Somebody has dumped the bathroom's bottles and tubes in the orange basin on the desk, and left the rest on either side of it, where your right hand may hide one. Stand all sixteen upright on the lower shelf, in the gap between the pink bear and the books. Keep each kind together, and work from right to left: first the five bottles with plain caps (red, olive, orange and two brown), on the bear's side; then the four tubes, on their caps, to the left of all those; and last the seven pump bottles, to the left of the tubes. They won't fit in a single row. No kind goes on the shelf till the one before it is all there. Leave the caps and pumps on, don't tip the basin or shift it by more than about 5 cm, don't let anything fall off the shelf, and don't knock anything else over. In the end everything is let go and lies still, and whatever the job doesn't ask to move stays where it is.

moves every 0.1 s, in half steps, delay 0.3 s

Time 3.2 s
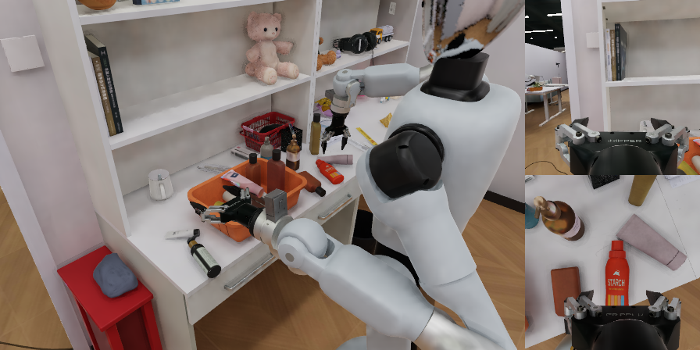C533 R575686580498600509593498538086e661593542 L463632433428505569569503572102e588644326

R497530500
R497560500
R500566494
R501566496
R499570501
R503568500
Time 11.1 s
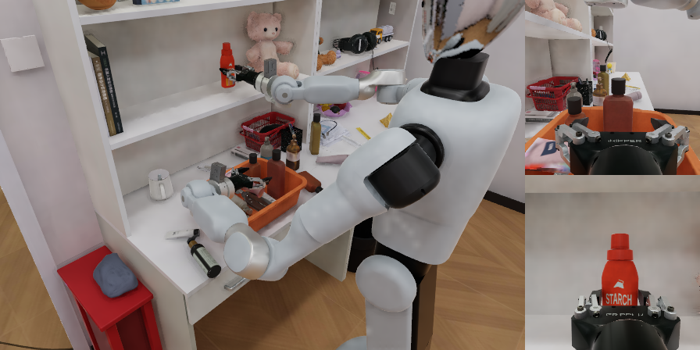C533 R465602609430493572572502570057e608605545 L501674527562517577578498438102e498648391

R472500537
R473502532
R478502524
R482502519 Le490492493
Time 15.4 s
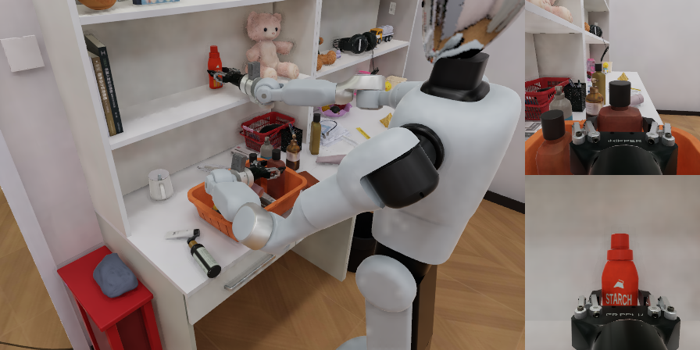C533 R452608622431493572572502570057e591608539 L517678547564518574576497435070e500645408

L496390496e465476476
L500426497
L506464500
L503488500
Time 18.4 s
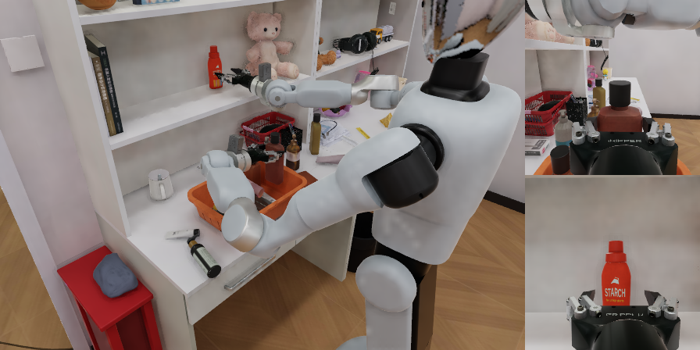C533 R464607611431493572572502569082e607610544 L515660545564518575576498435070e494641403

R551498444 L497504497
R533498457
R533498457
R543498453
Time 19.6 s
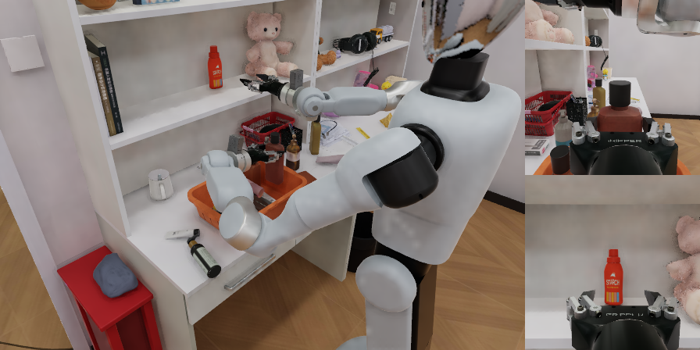C533 R490606586432493573573501569082e632614544 L515660545564518575576498435070e493640403

R561544496496510499488
R539532495497506497500
R538536502497508497500e522516490 L493480502500492497490
R547542511496512499500e525518488 L482458502500486497490
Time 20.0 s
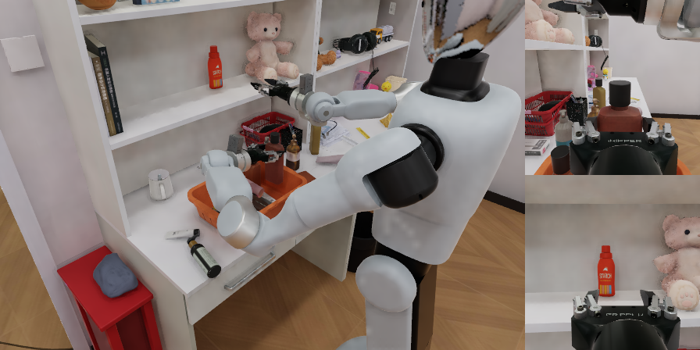C533 R500611585436495576576503565066e638615543 L515660545564518575576498435070e492639402

R557556514494514497500 L477444501500484500490
R537534510497508497500 L487456502500490500490
R534536510497508497500 L487454502501488499490
R545544516496512499500 L475444504500480500490
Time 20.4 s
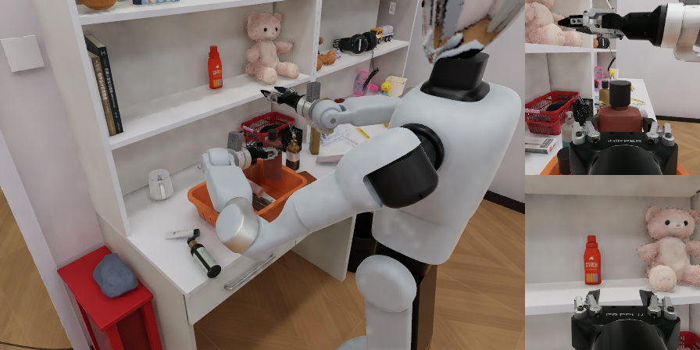C533 R509619587442497581581504558066e643617542 L511654546557518580582496442070e491639398

R552556520494512497500 L468428503501478501490
R535538513497508497500 L486446501503486500490
R535538515497510497500e515516489 L487450502501486499490
R542546519494512497500e515520487 L475448504499480499490
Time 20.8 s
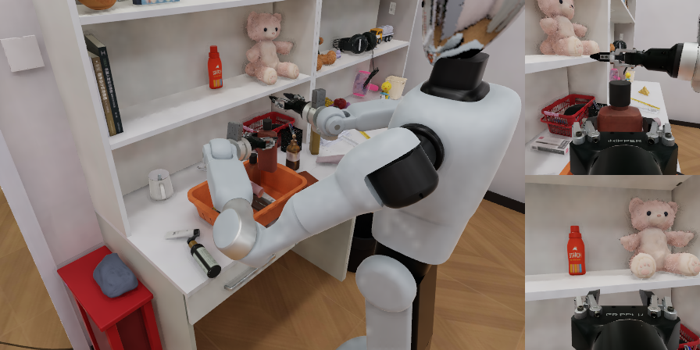C533 R517627590448500585585505552066e647618540 L506644547547518587588496453070e490640394

R549558523493514496500 L468428506501478501490
R536538517497510497500 L483450504501486501490
R535538518497510497500 L482452505501486501490
R542548522496512499500 L471446508500480500490
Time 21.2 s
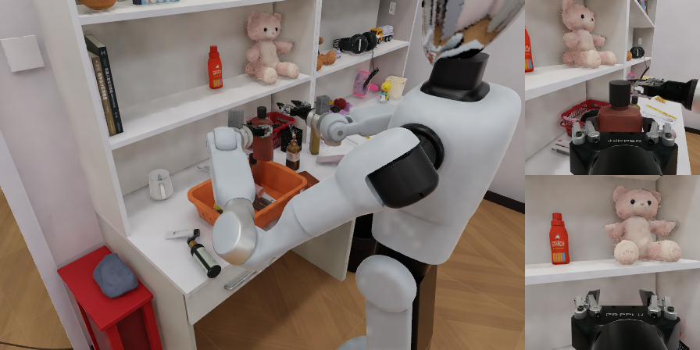C533 R526635594455504589589505545066e650620538 L500633548535518592594495466070e489640392

R551558525494514497500 L469428510501478501490
R536542517497510497500 L486446506503486503490e485480502
R533540517497510497500e511522485 L483448509503486503490e479476502
R542548522497512497500e512526481 L469450510500480503490
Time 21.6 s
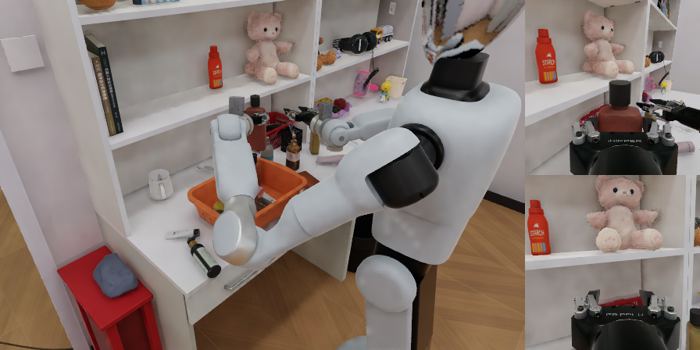C533 R534643598462506592592506538066e652622537 L494623549521519596598496479070e489639392

R548562525496514496500 L468434514501478501490
R533542517497510497500 L485448511503486500490
R529540516497508497500 L481450512501484501490e478468512
R536550520494510497500 L468448514500478503490e474458517
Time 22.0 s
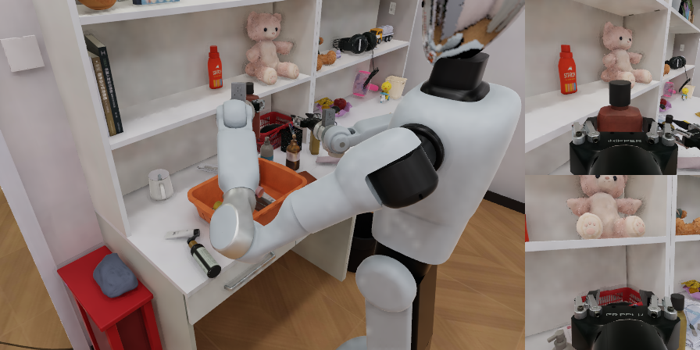C533 R542652602470509595595505530066e654625534 L489613551508519598600496492070e487636395

R546562523496514496500e505528480 L464432516500476506490
R532542516497510497500e503530479 L482458514500486503490
R530548514494510497500 L482456519501486501490
R533552520497512497500 L464452524501480501490e479448532
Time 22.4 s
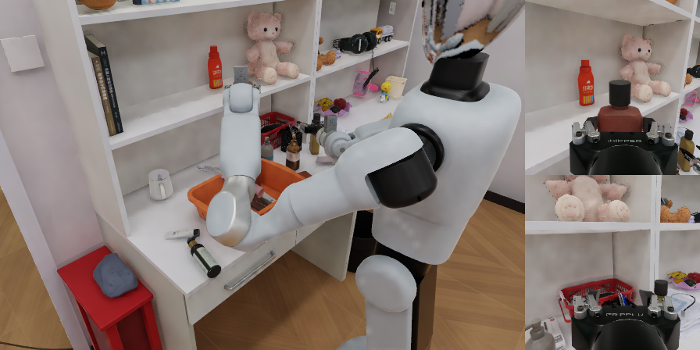C533 R549660606477511597597504523066e655627533 L482602554493518598600497507070e485631399

R539564522496514496500 L462440530500478503490e479440541
R528546514497508497500 L473464521500484503490
R526542513497508497500e499526480 L476480538500490503490
R529550516497510497500e497534476 L470492557499492501490e492448541
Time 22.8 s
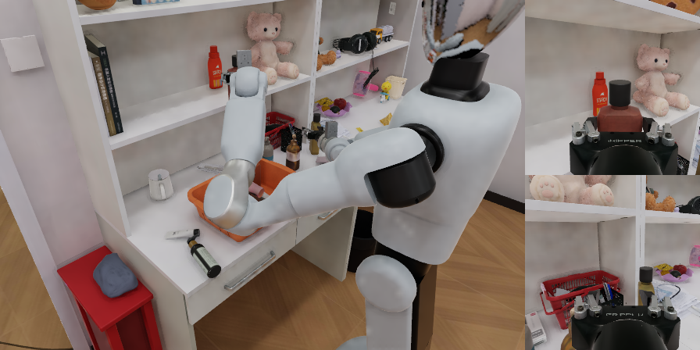C533 R555670610485514598599503515066e654632529 L477592558481517597598497520070e483624406

R535562518496512496500 L462482565499490501490e491432546
R529548516497510497500 L459490566497492503490
R522536512497506497500 L468502571
R519534509497506497500 L469510572
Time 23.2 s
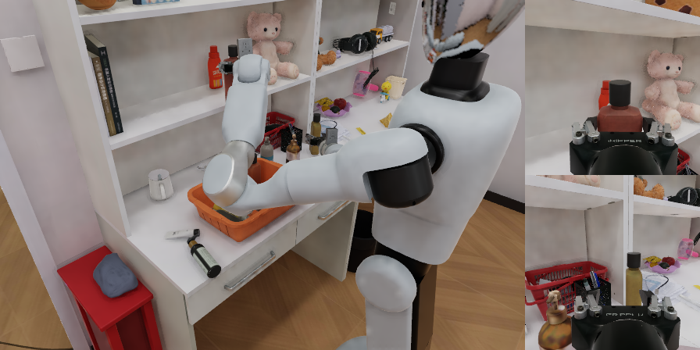C533 R561679613491516598600502508066e653636527 L473587568476517596597498525070e482616415

R513524506e498522482 L471506547e497448524
R510522504e499524480 L471510544e497442521
R514524505499504499500 L464508557
R514522505 L469512558
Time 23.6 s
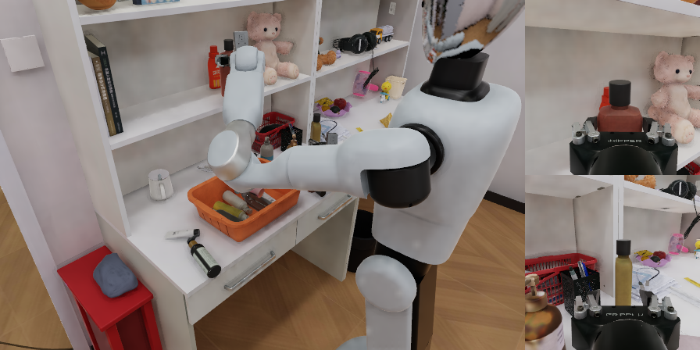C533 R565685615495517598600501505066e652639525 L471588581476518596597497525070e484607425

R506512503 L472514548
R503506500 L468512538e514462529
L473510530e510462522
Re499514486 L476506524
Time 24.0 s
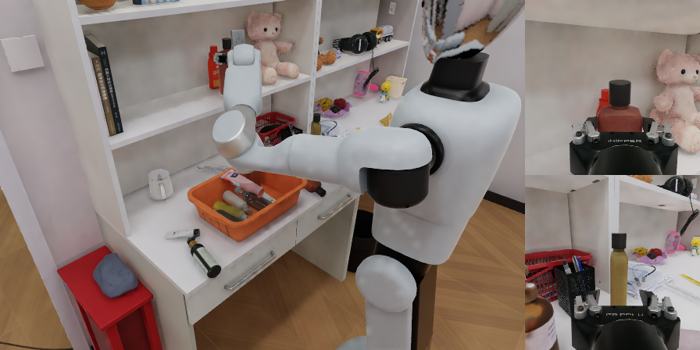C533 R567688616497517598600500503066e652642523 L468589592476517595597498525070e487599431

Re499516486 L478508521
R500506497 L481508518
L483502509
L485502505
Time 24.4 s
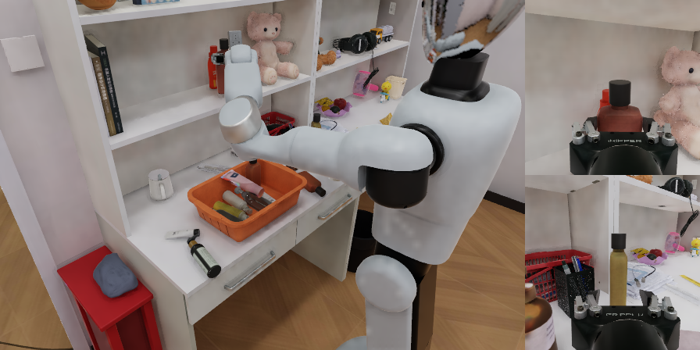C533 R567689616497518598600500503066e652642522 L465591598476518595597498525070e490594436

L486506506e500480503
L488508508e502480504
Re499514486 L489508503
Re499514486 L489510501
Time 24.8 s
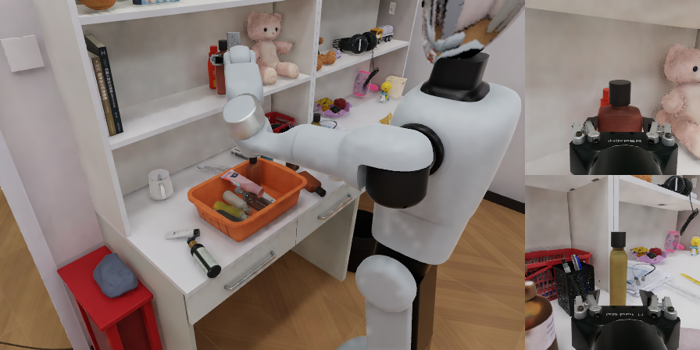C533 R567688616497518598600500503066e652643521 L464593600475518595597497525070e491593438

L490508499
L490504499
L490504499
L491504498
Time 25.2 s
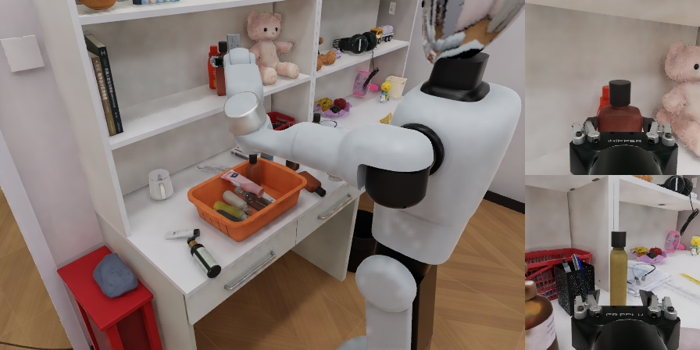C533 R567689616497518598600500503066e653644520 L464594601475517595597498526070e491592438

L491504498
L491504498
L491504498
L491504498
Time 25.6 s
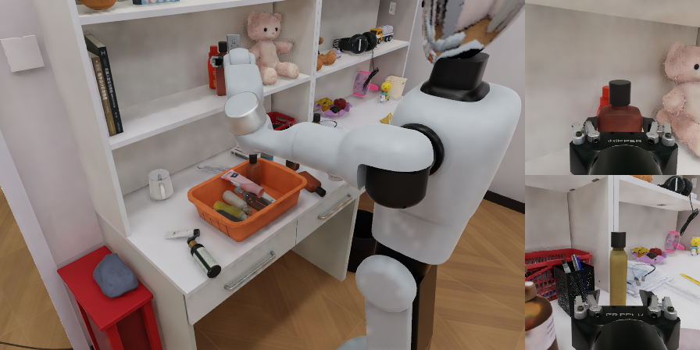C533 R567688616497517598600500503066e653645520 L464594601475517595597498526070e492592438

L491504498
L493504499
L494504497
L496504499
hold
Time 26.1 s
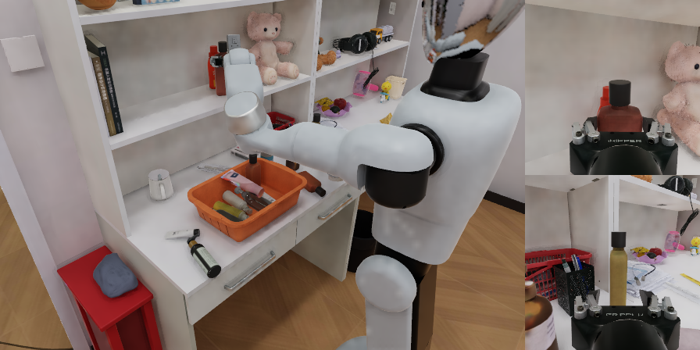C533 R567689616497518598600500503066e653645519 L463594601475517595597499526070e492592438

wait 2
R498506528
R496510558
R501506561
R503504559
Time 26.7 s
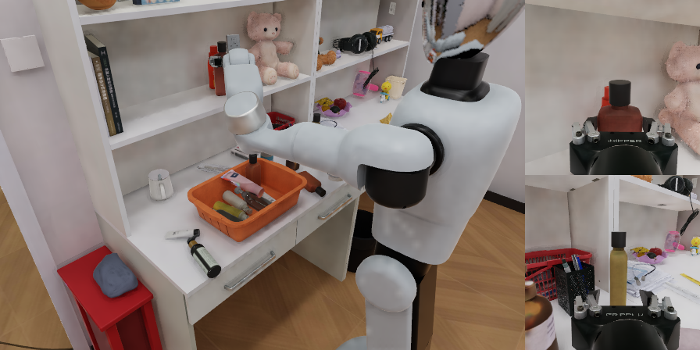C533 R566690617496518598600500504066e652645520 L463594601474517595596499526070e491592438

R500510562
R502506564
R502504554
R500504541
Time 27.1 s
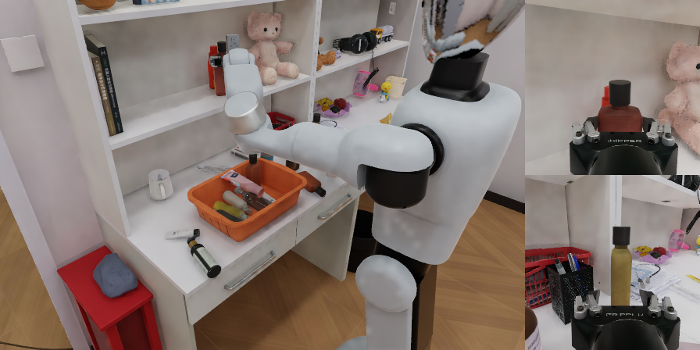C533 R566692630496518598600500504066e647645521 L463594601474517595597499526070e491592438

R500502535
R501502531
R501500528
R501500517499502501460
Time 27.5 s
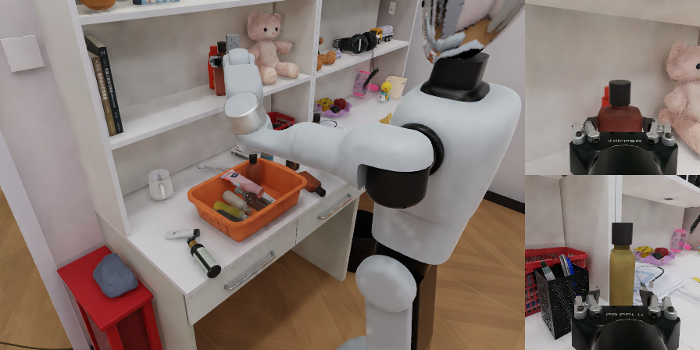C533 R565693638497518598600500503066e643645523 L463594601474517595597499526070e491592438

R500498506499502501460
R499496501500500500460
R499496501500500500476
R499496501500500500476e500506494
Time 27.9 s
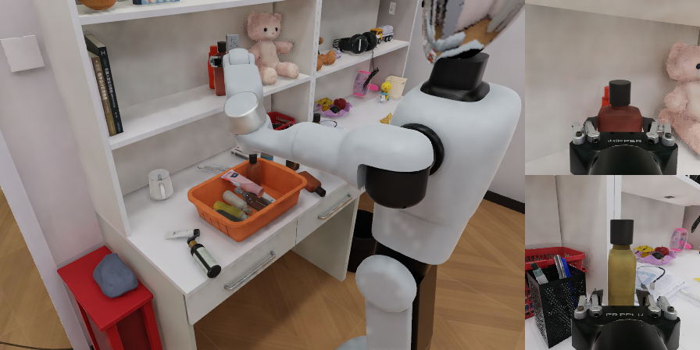C533 R566694642498518598600500502038e640645523 L463594601474517595597499526070e491592438

R499496501500500500476e500506494
R500486500
R500476497
R500450497
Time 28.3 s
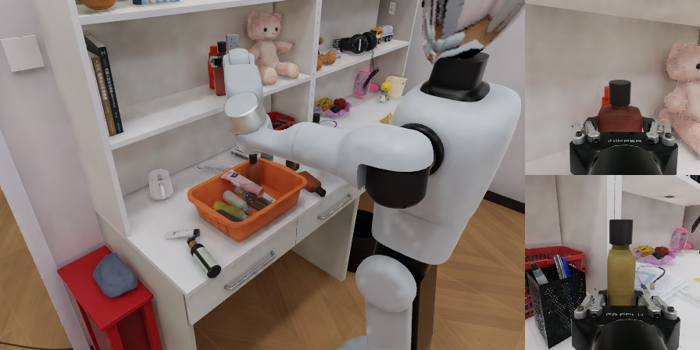C533 R566694642498519598600500502038e641645523 L463594601474517595597499526070e491592438

R501432496
R498410493
R498402490
R496432496
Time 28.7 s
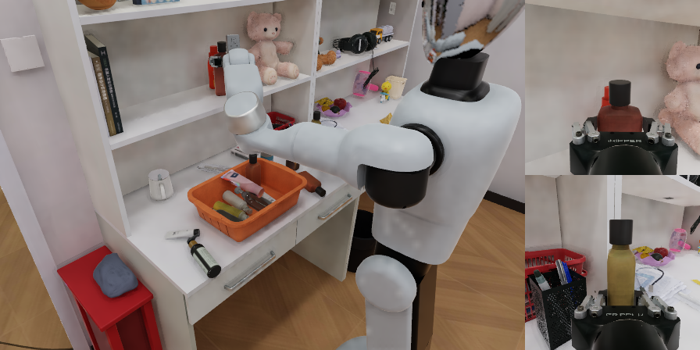C533 R566687640498520598600499502038e644643524 L463594601474517595597499526070e491592438

R496468502
R500492503e501508493
R500492503
R500492503
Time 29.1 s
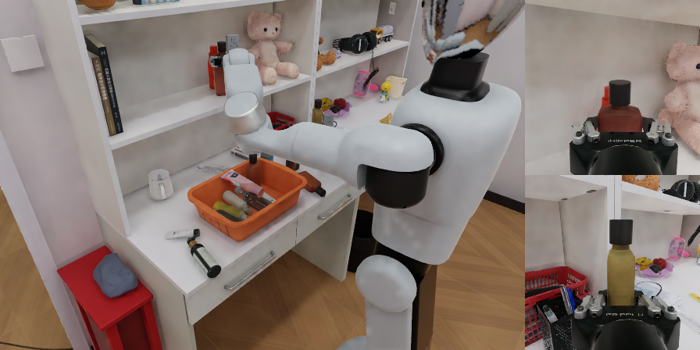C533 R566676639497519598600500503038e648640526 L463594601474517595597499526070e491592438

R500490503
R500492503
R500494503
hold
